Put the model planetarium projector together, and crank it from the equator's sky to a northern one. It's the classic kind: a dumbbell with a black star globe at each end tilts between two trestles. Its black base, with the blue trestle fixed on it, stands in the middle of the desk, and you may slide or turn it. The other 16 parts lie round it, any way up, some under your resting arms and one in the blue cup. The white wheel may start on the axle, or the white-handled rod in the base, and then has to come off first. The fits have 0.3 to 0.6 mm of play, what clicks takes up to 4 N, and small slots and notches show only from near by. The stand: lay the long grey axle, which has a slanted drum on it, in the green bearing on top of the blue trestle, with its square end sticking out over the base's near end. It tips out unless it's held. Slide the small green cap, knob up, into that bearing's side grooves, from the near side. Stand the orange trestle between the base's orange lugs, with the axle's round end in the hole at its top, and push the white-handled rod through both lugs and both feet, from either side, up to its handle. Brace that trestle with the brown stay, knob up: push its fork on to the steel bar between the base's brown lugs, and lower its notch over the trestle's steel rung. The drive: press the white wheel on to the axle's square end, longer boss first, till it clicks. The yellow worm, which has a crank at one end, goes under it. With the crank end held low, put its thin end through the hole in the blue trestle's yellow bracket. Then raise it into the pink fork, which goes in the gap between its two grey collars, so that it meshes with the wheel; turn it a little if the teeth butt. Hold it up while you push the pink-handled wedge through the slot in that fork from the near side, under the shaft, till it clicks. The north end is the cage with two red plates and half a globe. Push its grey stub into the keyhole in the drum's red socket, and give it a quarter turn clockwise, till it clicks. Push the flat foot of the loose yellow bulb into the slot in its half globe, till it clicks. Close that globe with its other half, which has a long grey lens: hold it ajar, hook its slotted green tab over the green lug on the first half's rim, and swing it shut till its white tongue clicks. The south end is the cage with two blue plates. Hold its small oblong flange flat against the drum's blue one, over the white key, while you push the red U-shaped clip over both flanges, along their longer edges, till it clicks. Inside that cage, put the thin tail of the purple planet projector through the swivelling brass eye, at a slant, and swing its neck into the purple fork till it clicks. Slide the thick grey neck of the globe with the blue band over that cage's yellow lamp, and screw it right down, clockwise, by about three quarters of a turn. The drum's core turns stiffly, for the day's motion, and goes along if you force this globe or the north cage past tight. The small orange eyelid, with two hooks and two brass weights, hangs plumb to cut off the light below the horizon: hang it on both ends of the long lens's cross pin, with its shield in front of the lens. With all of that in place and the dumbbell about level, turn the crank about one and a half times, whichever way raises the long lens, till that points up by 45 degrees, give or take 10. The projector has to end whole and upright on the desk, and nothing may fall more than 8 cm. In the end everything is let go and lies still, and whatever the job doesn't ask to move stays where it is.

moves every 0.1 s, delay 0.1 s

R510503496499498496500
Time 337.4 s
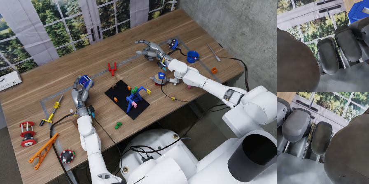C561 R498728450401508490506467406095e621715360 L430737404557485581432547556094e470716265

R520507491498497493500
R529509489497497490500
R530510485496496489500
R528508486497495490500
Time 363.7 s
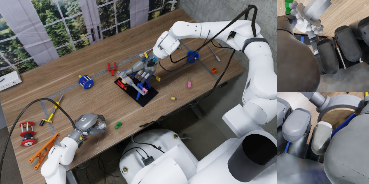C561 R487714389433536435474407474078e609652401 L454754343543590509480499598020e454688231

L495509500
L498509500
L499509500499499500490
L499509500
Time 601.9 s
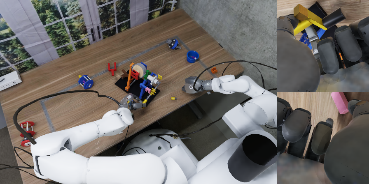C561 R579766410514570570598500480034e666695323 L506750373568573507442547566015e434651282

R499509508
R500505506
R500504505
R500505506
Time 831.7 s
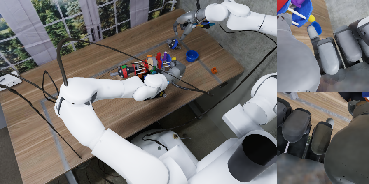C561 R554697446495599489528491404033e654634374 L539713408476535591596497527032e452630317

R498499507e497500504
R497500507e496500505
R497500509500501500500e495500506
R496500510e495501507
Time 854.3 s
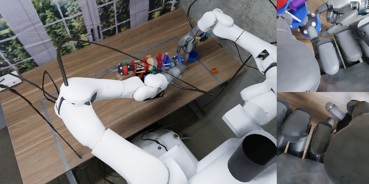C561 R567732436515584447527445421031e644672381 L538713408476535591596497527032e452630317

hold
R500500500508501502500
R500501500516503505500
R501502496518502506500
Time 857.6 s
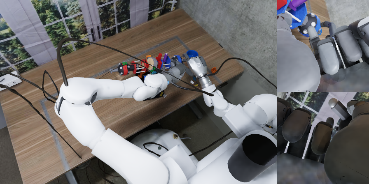C561 R566735436476552582493583445031e656707324 L538713408476535591596497527032e452630317

R500503500500500500468
R500501500499500500489
R500500500500500500489
R500500500500500500489
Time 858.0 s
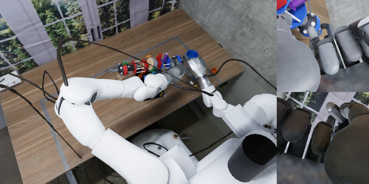C561 R566735436476552582492583445014e655707324 L538713408476535591596497527032e452630317

hold
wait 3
R500500500492498497490
R500500500485496495490
R500498499483496495490
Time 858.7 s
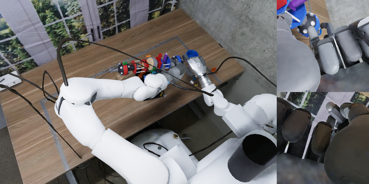C561 R566736436476562575497576436014e659704326 L538713408476535591596497527032e452630317

R501498499483496495490
R501498499483496494490
R501498500483496494490
R500498500483496494490
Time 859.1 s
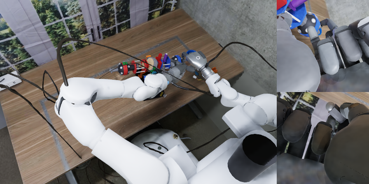C561 R565736436477578558505560420014e665695331 L538713408476535591596497527032e452630317

R501498500483495494490
R501498500482495495490
R501498500482496494490
R500498501483496494490
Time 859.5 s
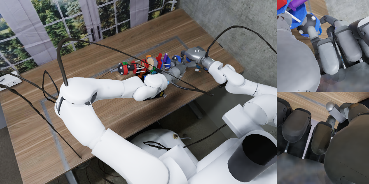C561 R566736435482593530515533407014e667686340 L538713408476535591596497527033e452630317

R500498501483496495490
R500499501483496495490
R500499502483496494490
R500499502482496494490
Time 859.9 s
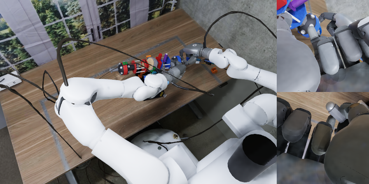C561 R565735435488599505522508403014e665680350 L538713408476535591596497527033e452630317

R500499501482496494490
R500500501483496495490
R500500502483496495490e483489530
R500501501482496494490e479493531
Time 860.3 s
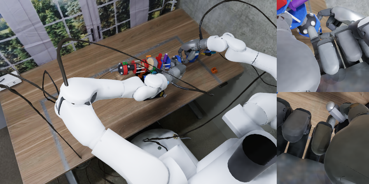C561 R565735435495598482527484405014e661674362 L538713408476535591596497527033e452630317

R499501501482496494490
R499501501482495494490
R500502501482495494490e469514529
R499502501482496494490e465517527
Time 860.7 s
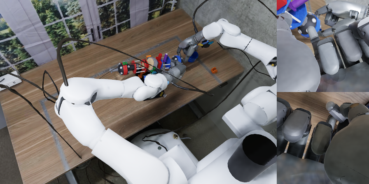C561 R565735436504590457531458414013e652672374 L538713408476535591596497527033e452630317

R499502501482496494490
R499501501489498497490
R500502501496500499490
hold
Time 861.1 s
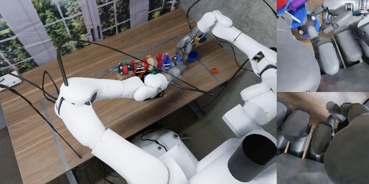C561 R565735436511580441531441426013e641677382 L538713408476535591596497527033e452630317

hold
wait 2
R500500500500500500514
R499500500500500500509
R499500500500500500518
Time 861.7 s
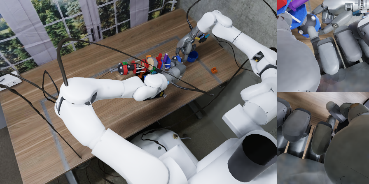C561 R565735436511580441531441426019e641676382 L538713408476535591596497527033e452630317

R499499500500500500513e502493501
R499499500500500500506e503493501
hold
hold
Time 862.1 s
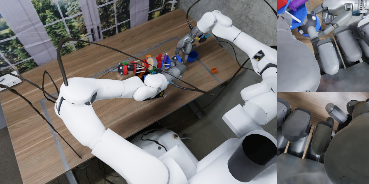C561 R565735436511580441531440426030e641675383 L538713408476535591596497527033e452630317

hold
R499499500508502503500
R500499500516504505500
R502500497518504505500
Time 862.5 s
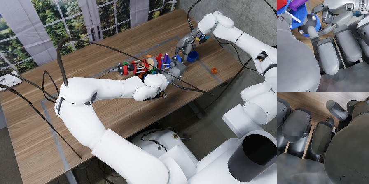C561 R565735437507585447531448420030e645673380 L538713408476535591596497527033e452630317

R502502494517503504500
R502503493516503504500e526485472
R502504493516503504500e522513468
R502502495517504505500
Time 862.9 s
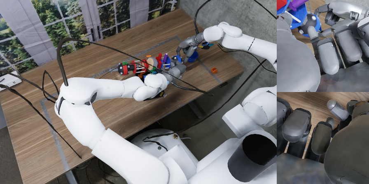C561 R565735436499595470529472408030e657665369 L538713408476535591596497527033e452630317

R502499497518504506500
R501499497518504506500e515535462
R501500496517504506500e512531463
R500500495517504506500
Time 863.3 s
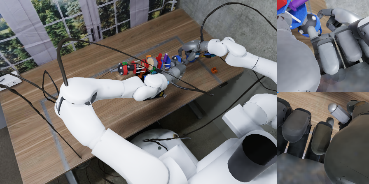C561 R565735436490599497524499403030e664678355 L538713408476535591596497527033e452630317

R500500496517504505500
R500502495517504505500
R500504495517503505500
R501506494516504505500
